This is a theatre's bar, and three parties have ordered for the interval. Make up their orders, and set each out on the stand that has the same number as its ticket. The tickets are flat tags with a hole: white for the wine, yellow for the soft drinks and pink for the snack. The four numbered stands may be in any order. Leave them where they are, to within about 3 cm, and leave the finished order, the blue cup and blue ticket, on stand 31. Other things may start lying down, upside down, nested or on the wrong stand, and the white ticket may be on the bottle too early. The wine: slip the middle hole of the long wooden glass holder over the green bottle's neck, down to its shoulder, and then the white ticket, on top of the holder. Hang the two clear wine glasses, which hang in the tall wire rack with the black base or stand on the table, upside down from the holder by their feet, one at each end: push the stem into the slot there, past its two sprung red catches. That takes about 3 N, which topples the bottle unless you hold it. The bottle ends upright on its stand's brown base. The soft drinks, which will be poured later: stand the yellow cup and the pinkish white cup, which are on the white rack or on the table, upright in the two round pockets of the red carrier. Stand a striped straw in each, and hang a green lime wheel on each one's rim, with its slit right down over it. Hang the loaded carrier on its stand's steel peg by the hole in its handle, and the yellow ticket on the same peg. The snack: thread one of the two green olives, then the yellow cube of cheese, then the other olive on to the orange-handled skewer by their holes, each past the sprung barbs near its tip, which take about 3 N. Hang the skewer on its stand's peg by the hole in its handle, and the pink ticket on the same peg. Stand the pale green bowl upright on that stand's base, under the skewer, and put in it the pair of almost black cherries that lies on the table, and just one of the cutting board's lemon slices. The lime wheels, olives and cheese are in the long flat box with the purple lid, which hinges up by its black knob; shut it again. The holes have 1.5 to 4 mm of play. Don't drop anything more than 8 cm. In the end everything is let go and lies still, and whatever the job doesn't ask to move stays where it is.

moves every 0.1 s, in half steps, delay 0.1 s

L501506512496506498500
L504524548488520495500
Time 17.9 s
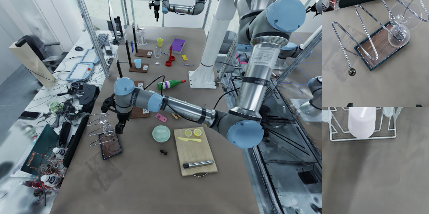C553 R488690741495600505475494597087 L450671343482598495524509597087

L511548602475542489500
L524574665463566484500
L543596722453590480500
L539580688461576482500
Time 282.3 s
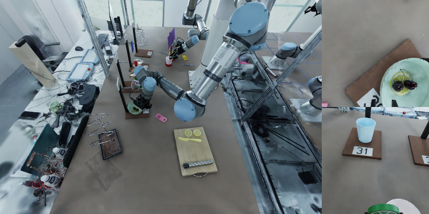C553 R527716578430571512505488599043 L467721414477596512418474551025

R496502500
hold
hold
hold
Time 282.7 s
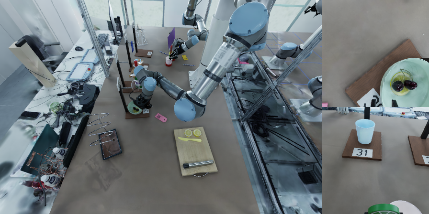C553 R526716577430570512506489599043 L467721414477596512418474551025

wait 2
R504512502500498502490
R504522502500498506490
R506526502500498506490
R504526502
R504524502
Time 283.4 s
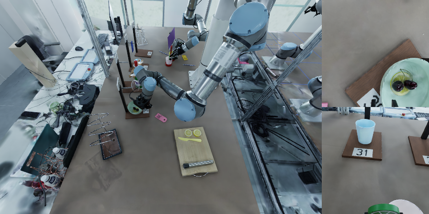C553 R526718578428569512506489599043 L467721414477596512418474551025

R502520502
R502520502
R502518502
R502518502
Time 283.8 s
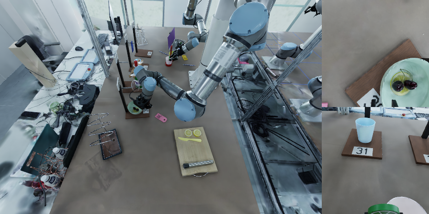C553 R526720578428568511506489599043 L467721414477596512418474551025

R502518502
R502518502
R502518502
R502518502
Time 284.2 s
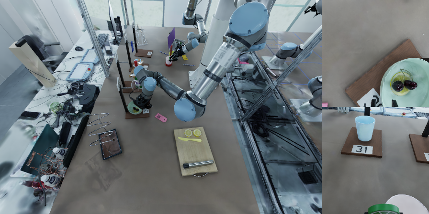C553 R526722578428568511506489599043 L467721414477596512418474551025

R502518502
R502518502
R502518502
R502514502500500500514
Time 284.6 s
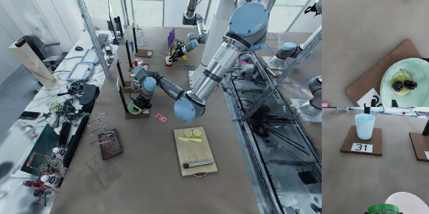C553 R527724579428568511506489599043 L467721414477596512418474551025

R502510500500500500514
R502506500500500500514
R502504500500500500514
R502502500500500500509
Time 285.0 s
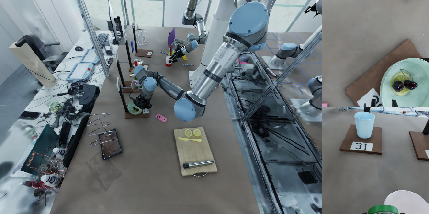C553 R527726579428568511506489599052 L467721414477596512418474551025

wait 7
R512486497
R526472495
R538442494
R548416492
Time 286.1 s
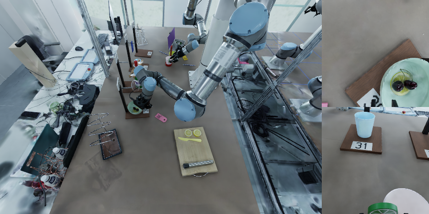C553 R529724578428568512506489599057 L467721414477596512418474551025

R544410492
R538410494
R526434497
R516456497
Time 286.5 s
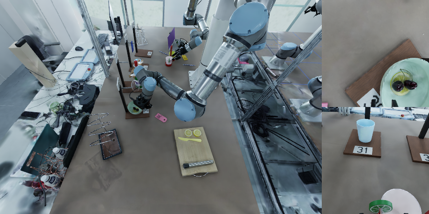C553 R533715578428568512506489599057 L467721414477596512418474551025

R508474498
R504486498
R502492498
R500494498
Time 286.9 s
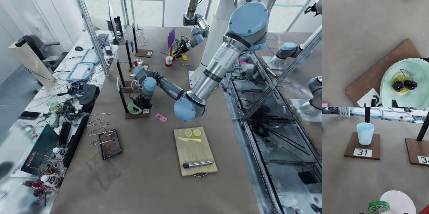C553 R535711578428568512506489599057 L467721414477596512418474551025

R500496498
hold
hold
hold
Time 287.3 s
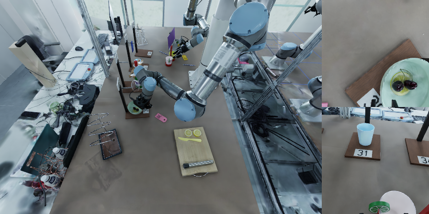C553 R535711577428568511506489599057 L467721414477596512418474551025

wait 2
R506508510
R526524537498498498500
R552544578498498494500
R578560620496498490500
R596564657493496488500
R601558679491496486500
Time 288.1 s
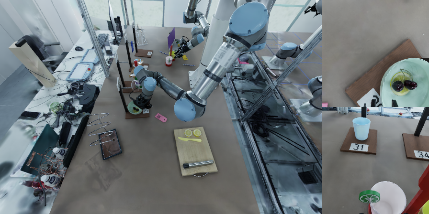C553 R540715585429570510505490599057 L467721414477596512418474551025

R595544682491496486500
R580526666491498486500
R558514629494498490500
R536504586496498492500
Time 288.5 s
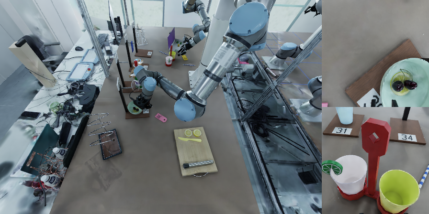C553 R552721606433574507503494600057 L467721414477596512418474551025

R521500551
R509500528
R505500514
R502500508
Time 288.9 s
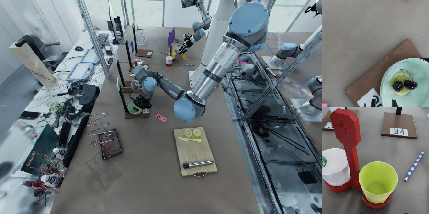C553 R555722614435575505502495600057 L467721414477596512418474551025

R502500504
hold
hold
hold
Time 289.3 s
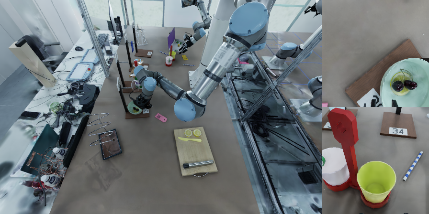C553 R555722615435576505502495600057 L467721414477596512418474551025

R504508510
R514524537500500498500
R526546577498500494500
R534564624496498492500
R540572668493498488500
R536566698493498486500
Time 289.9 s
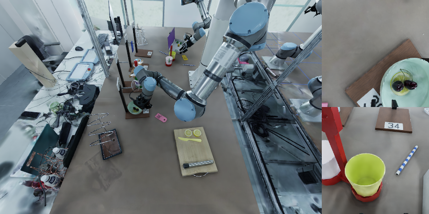C553 R558726622436577504502496600057 L467721414477596512418474551025

R528552711493498486500
R516534697495498486500
R508518660496498490500
R501508608498498494500
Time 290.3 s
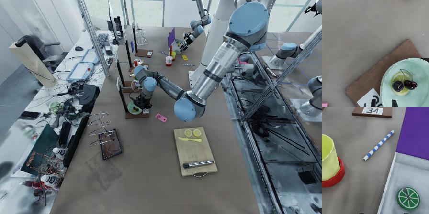C553 R562733646441581501501499600057 L467721414477596512418474551025

R499504566
R498502534
R497502518
R498502508
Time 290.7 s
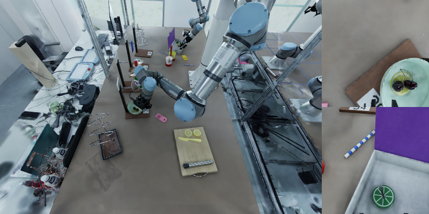C553 R562734656442582500500500600057 L467721414477596512418474551025

R498502504
hold
hold
hold
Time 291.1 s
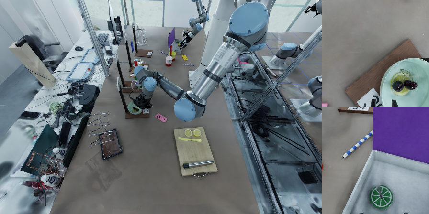C553 R562734657442582500500500600057 L467721414477596512418474551025

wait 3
R490504498
R478508499
R472512499
R466516500
R462520500
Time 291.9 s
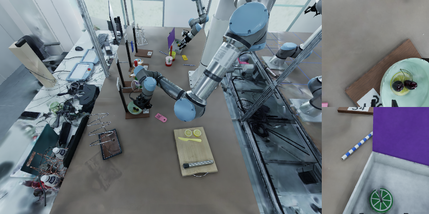C553 R560735657442582500500500600057 L467721414477596512418474551025

R460522500
R460524500
R462522500
R466526500
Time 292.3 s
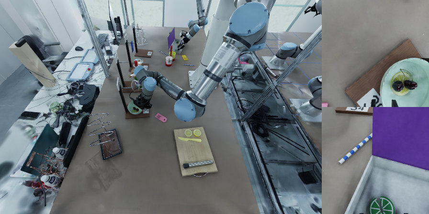C553 R555737657442582500500500600057 L467721414477596512418474551025

R468530500
R472534499
R480526499
R488518501
